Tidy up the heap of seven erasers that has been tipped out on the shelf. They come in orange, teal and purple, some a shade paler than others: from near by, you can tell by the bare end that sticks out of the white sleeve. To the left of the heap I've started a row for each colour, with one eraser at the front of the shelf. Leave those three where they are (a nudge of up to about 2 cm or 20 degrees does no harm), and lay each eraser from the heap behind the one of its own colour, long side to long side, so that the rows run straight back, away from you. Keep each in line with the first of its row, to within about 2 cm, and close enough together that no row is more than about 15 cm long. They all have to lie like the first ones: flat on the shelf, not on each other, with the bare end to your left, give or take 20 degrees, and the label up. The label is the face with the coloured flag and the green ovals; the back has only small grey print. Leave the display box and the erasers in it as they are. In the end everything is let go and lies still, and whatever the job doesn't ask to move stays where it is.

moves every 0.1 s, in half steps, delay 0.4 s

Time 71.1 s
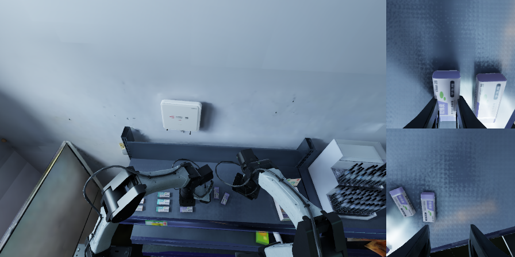C549 R555702334495599511589510455040 L498719332493600500499500400019

hold
hold
hold
L500498500500500500514
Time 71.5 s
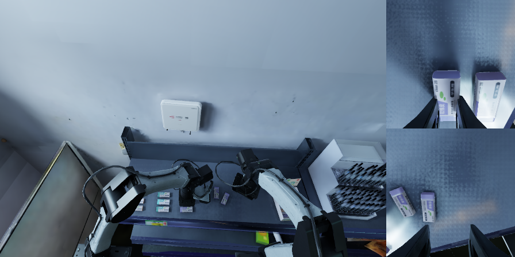C549 R555702334495599511589510455040 L497719331493600500499500400019

L500498500500500500511
L502498500500500500507
hold
hold
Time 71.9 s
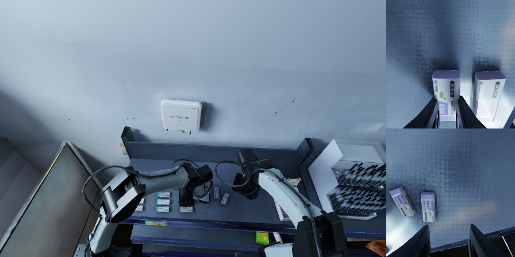C549 R555702334495599511589510455040 L497719331493600500499500400021

hold
L506474505505500494500
L509450507507500487500
R488514495 L507428507510500483500
R477526490496498500500 L502418502510500483500
R454536494 L464424499509484491500
R440544495496504500500 L430430500508466499500
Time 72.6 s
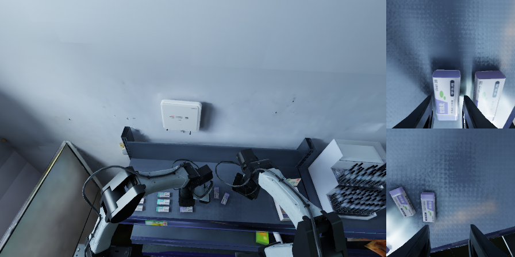C549 R555702334495599511589510455040 L497718331494600500499500400030

R448538497498508500500 L387428504510446499540
R466528497500510498500 L366426514516432495540
R490520495498510496500 L354426517519426490540
R502514496498508496500 L354430517521424488529
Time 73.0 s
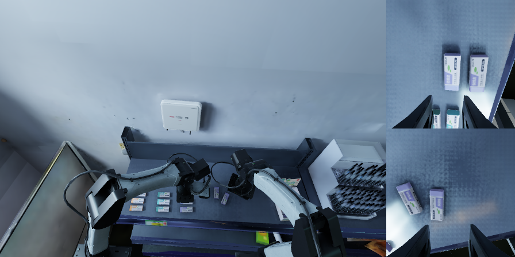C549 R549704334494599511590510458040 L495704331502600506503506400030

R508512497500506496500 L352438517519424488517
R508510497500504496500 L352444517517426487500
R508510497 L352448517515428485500
R508510497 L352450515516430483500
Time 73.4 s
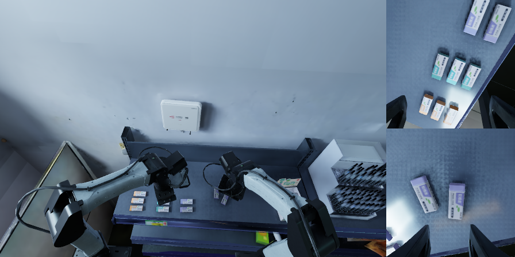C549 R542707334493599511590511457040 L473690332503599515536513408088

R506510497 L354444515516434479500
R505508494 L358438517518438478500
R502506496 L364442516516444475500
R502504498 L372440517515450471500
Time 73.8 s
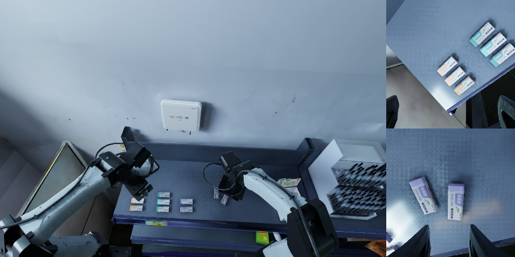C549 R542707335494599511589511456040 L448678335504596529572517433098

L394450521513464471500
L417460525511476471500
L454474524508494477500
L476478524508502483500
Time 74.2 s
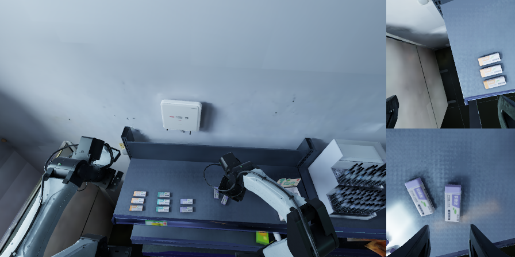C549 R543708334495599511589509455040 L419669336498591540595514474098

L496484520507508489500
L505484516507510493500
L507488515505510494500
L505490514502508496500
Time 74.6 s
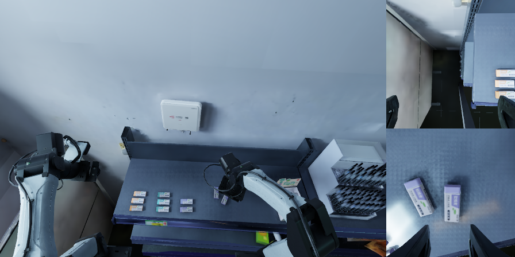C549 R543708334495599511589509455040 L403663338499590545600503496098

L503490514502506496500
L503492514502506496500
L503494510502506498500
L501496506
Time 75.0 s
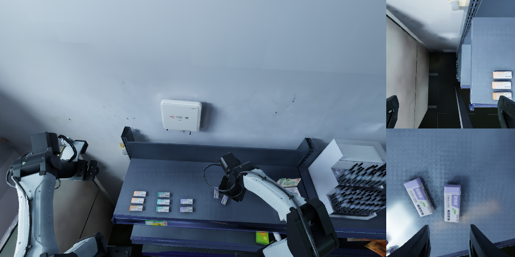C549 R543708334495599511589509455040 L403663338502589546600500495098

L500496504
hold
hold
hold
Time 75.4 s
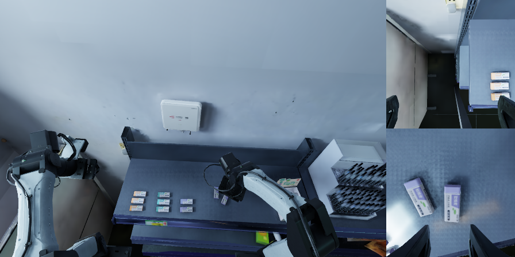C549 R543708334495599511589509455040 L403662340504588547600499493098

hold
R500520500492502497500
R500542498486502495500
R500556500482504494500
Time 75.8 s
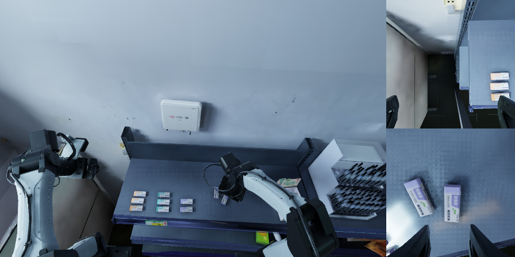C549 R543708334495599511589509455040 L403662340505588547600499492098

R498554500484504495500
R498548500486504495500
R498544500488504497500
R498530502492504497500
R498516502
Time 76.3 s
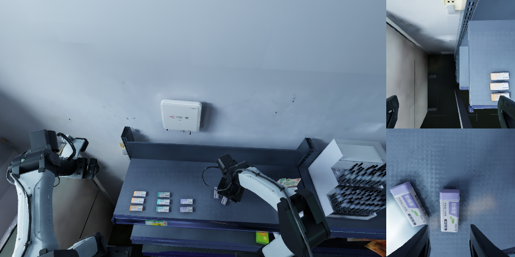C549 R543715334498600504589504454040 L403661340505588547600499492098

R498506502
R498500504
hold
hold
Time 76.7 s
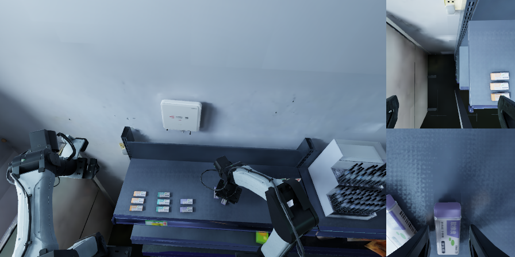C549 R543722334501600498589498454040 L403661340505588547600499492098

hold
hold
R498498504
R498498504
R498498504
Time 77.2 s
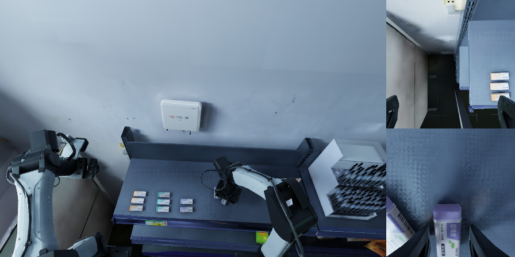C549 R543722334501600498588498453040 L403661340505588547600499492098

R498498504
R496498504
R496498502
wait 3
R500500500502500502470
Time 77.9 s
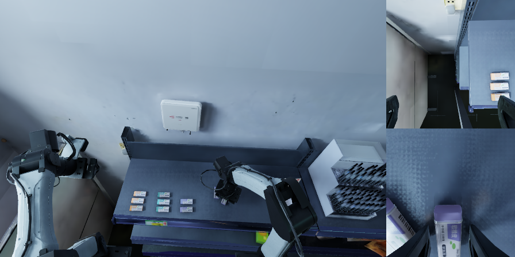C549 R542722334501600498588498452040 L403661340505588547600499492098

R500500500502500502470
R500500500502500502487
R498500500500498502491
R498500498500498502491
R500500498500498500491
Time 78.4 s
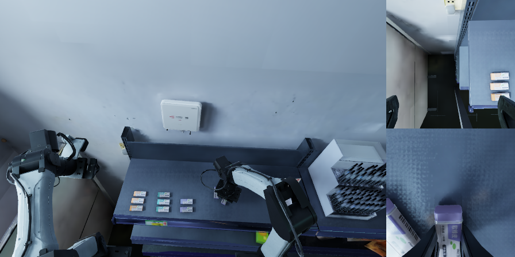C549 R542722334501600498588498452021 L403661340505588547600499492098

R498478504510500505490
R495454512517500508490
R495434510521500510490
R497424506521498510490
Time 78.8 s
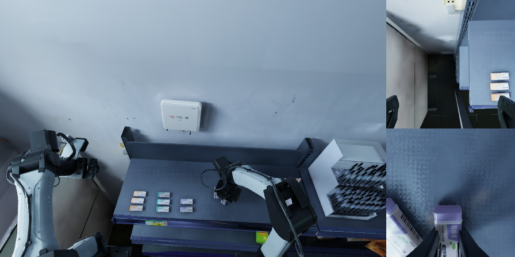C549 R542722335500600498588499452019 L403661340505588547600499492098

R479434512512462501490
R458444522507426493490
R431460534505390488490
R419480531501368484490
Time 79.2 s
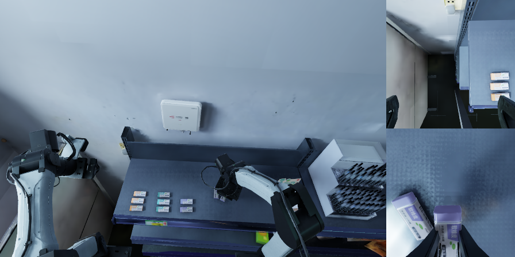C549 R541716337496600506588506453019 L403661340505588547600499492098

R419496525500358482490
R419498527501354484490
R417500527501350486490
R417502525501348486490
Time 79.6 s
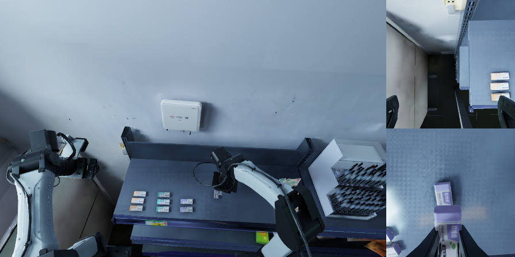C549 R534707340495600508599506485019 L403661340505588547600499492098

R416510517499348488490
R419518511499346490490
R418532497497364492490
R417544485497380494490
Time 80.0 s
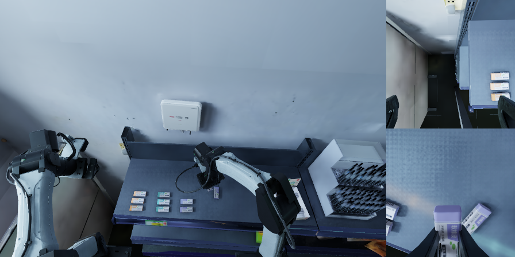C549 R522708344497600505589500545019 L403661340505588547600499492098

R438552470497420494490
R459554464497454494490
R476542472498478496490
R491540471497490494490
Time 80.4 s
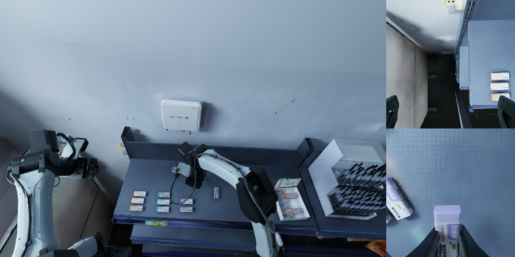C549 R506712345499600502530498596019 L403661340505588547600499492098

R500536476497494494490
R502530480497496494490
R505524484497498494490
R505520486497498494490
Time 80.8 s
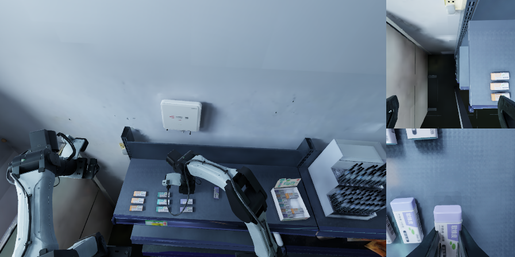C549 R498718342499600502505498600019 L403661340505588547600499492098

R505518486497498494490
R505518488497498494490
R505518488497498494490
R507518489497498494490
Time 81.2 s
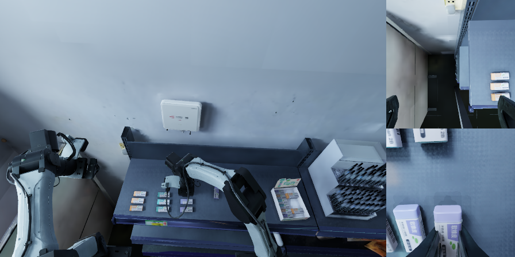C549 R497719340499600502504498600019 L403661340505588547600499492098

R507516489497498494490
R505510492
R502504496
hold
hold
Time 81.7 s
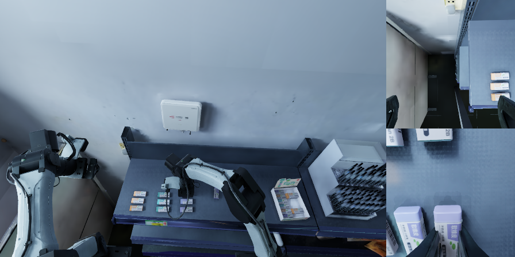C549 R498721339500600501503499600019 L403661340505588547600499492098

hold
R502500502500500500514
R500500500500500500511
R500500500500500500507
hold
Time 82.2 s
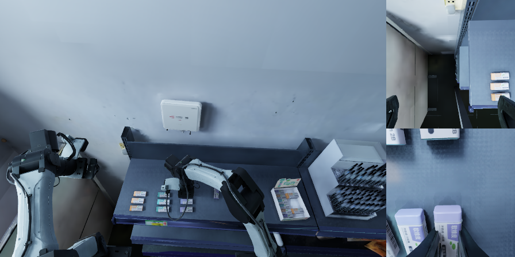C549 R498722339501600500502500600019 L403661340505588547600499492098

hold
hold
R498474504506500505500
R493450507509500509500
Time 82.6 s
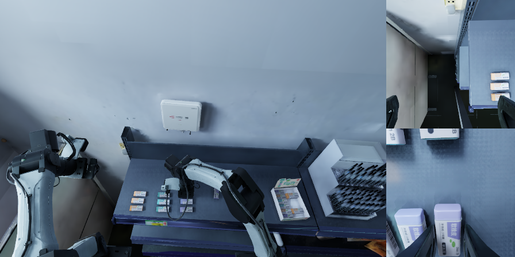C549 R498722339501600500502500600030 L403661340505588547600499492098

R495428506513500513500
R498406504515500515500
R519398508513534515500
R539404512509566513500
R567426514507600513509
R591442518505624514509
R603454517505636514505
R601458519505642516500
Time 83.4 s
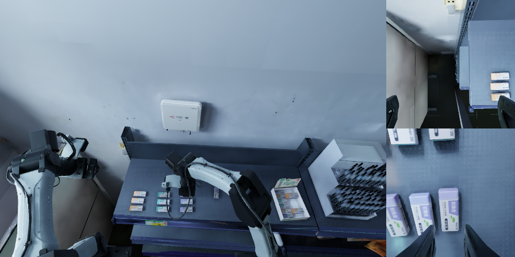C549 R499712338498600504508497600030 L403661340505588547600499492098

R595468519507642517500
R593476516506642519500
R579490515505630516500
R565500516503618516500
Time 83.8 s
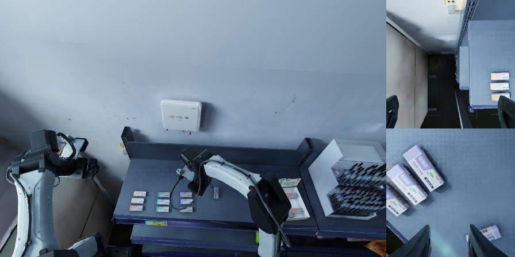C549 R513707338498600504561498579039 L403661340505588547600499492098

R539504514503588512500
R523502510503564510500
R507490511507538511500
R503484510507524509500
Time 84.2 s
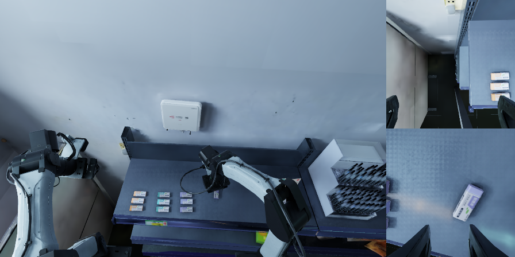C549 R527707340498600506595500530039 L403661340505588547600499492098

R503480510507514507500
R501478512507510507500
R501478512509508507500
R501478512509506507500
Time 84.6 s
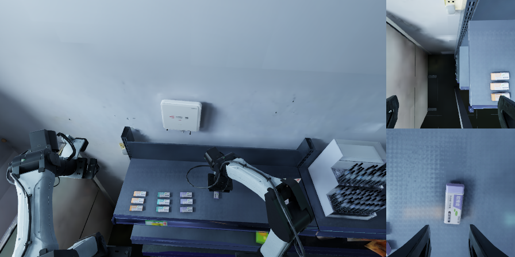C549 R532711340498600505600502494039 L403661340505588547600499492098

R501480510507504507500
R501488506
R500496502
hold
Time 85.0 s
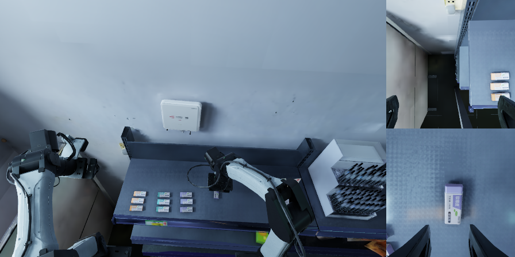C549 R532710341498600506599503490039 L403661340505588547600499492098

hold
hold
R500522498494500497500
R502542496489502493500
